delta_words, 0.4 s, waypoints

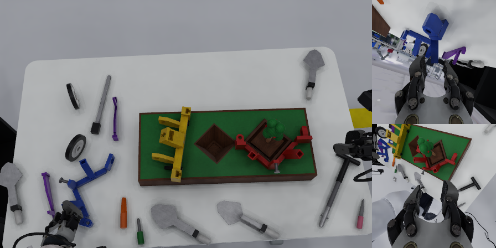R 351 778 281, -57 76 31, 80 44 40, 45. L -303 948 167, -9 64 76, -79 42 -44, 39. Camera 1019, 0 92 39, 100 0 0

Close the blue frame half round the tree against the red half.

R right 0 open 1 L left 3 down 16 away 19 tipaway 0 open 1
